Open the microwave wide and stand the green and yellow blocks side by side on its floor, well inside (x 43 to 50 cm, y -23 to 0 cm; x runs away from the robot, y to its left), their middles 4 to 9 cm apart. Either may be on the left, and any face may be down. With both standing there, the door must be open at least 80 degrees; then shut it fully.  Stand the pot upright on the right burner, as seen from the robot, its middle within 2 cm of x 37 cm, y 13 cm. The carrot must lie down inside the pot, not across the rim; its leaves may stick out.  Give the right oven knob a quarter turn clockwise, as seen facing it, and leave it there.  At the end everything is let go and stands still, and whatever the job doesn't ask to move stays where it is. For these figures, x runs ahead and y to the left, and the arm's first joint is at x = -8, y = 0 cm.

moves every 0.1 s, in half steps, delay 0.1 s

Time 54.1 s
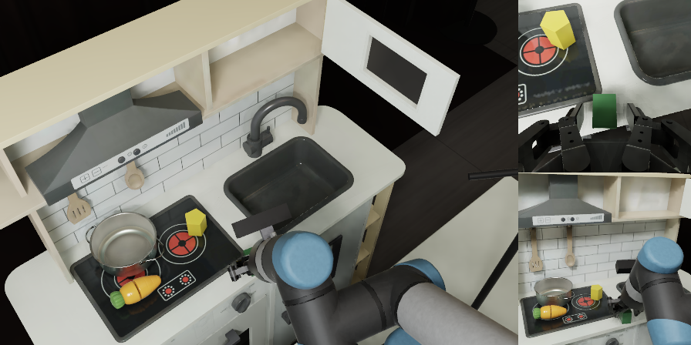C550 R498722385476584549590500543050

R500504500
hold
hold
hold
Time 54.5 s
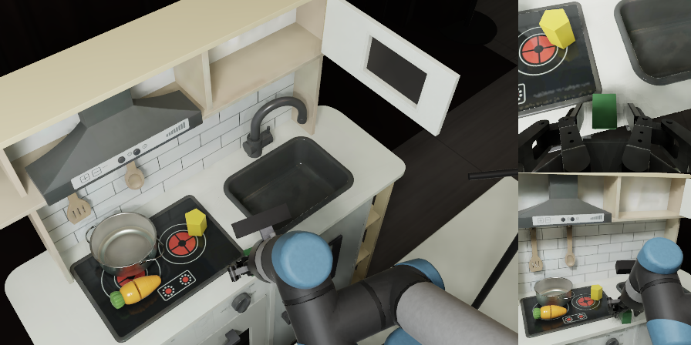C550 R498723385477584549590500543050

hold
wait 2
R500500500500498500460
R500500500500498500460
R498500500500498500460
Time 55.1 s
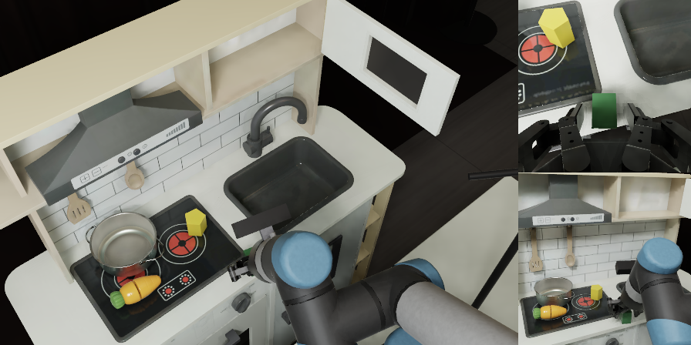C550 R498723385477584549590500543050

hold
R500498500500500500462
R500498500500500500475
R500500500500500500476
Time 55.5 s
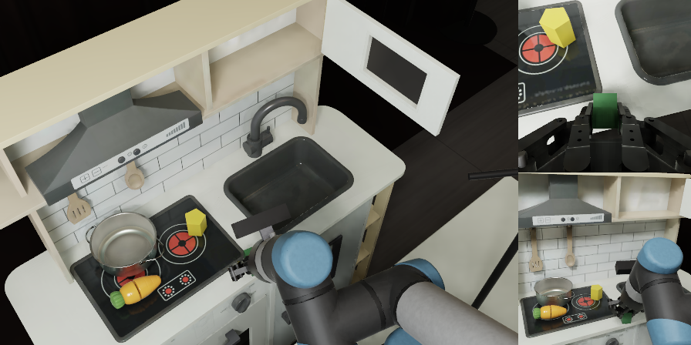C550 R498723385476584549590500543024

R500500500500500500476
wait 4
R500488498
R501476496
R504466493
R504458491
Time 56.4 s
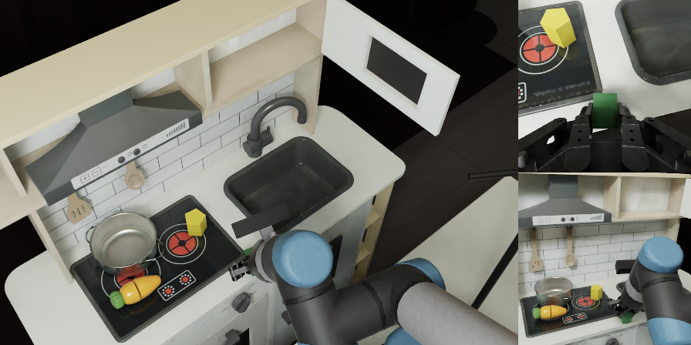C550 R498722385476584548590500543024

R505458489
R504466493
R503476495
R500486498
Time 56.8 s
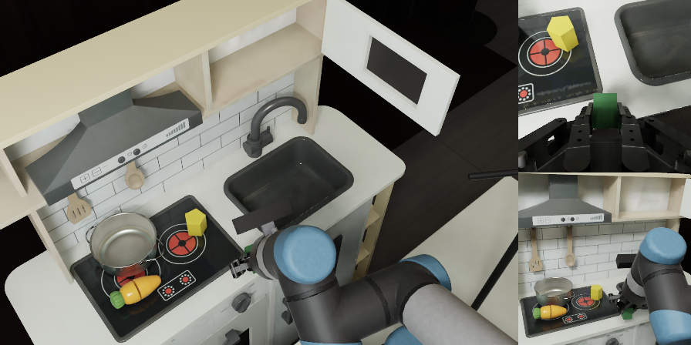C550 R499717384477584548590500543024

R500492500
R500496500
hold
hold
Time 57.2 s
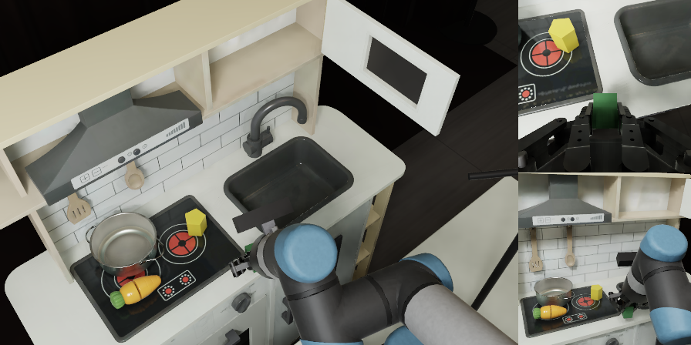C550 R499716384476584549590500543024

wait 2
R500480516504504501490
R502430558512512501490
R506356615524524504490
R516276673535538507490
R515302652530534505490
R527254678537542507490
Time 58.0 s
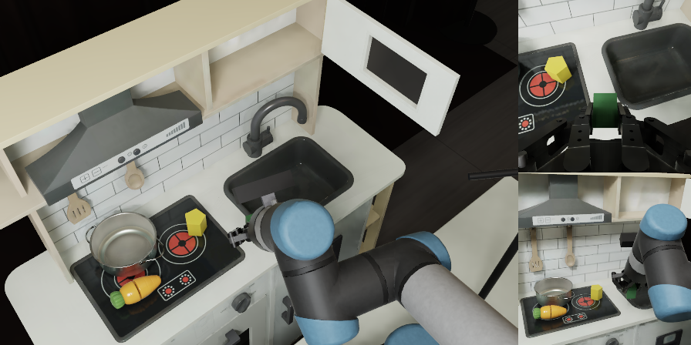C550 R499698398481578559594498534024

R524314632527532507490
R536274649533538508490
R530330611525528506490
R541298624529534507490
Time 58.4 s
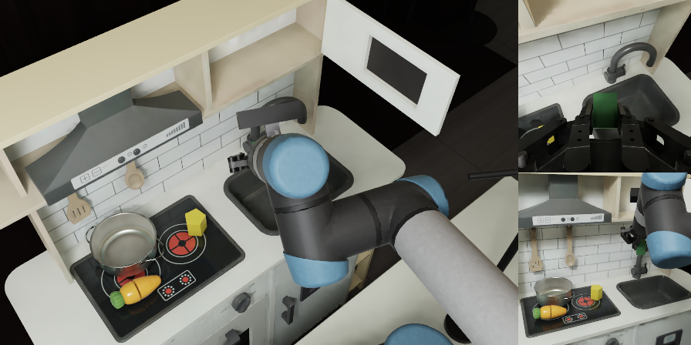C550 R502672415488569572598497519024

R544294618531534508490
R542318603527530509490
R533366574519522507490
R521418547511514505490
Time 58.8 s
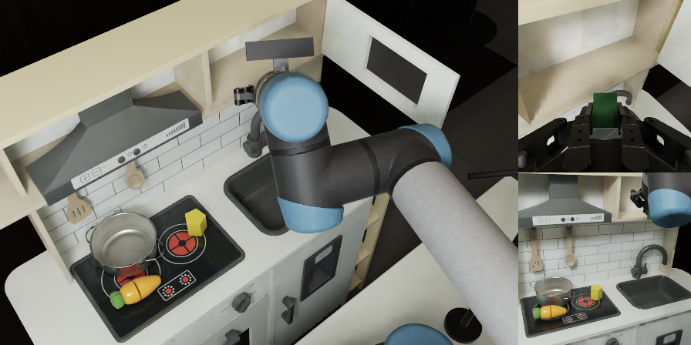C550 R507649428495559580600499506024

R512458526506508501490
R507484514
R504496507
R503502505
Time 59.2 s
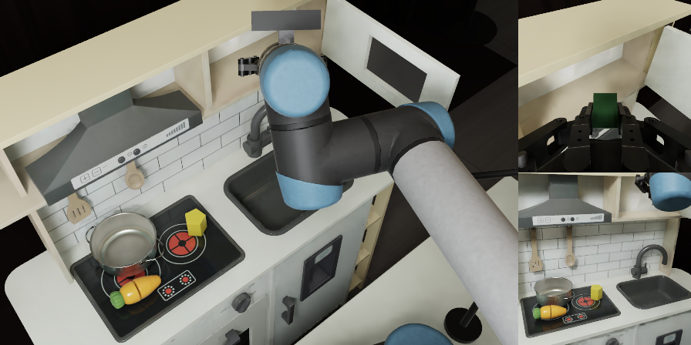C550 R509644431497557582600500503024

R501502504
hold
hold
hold
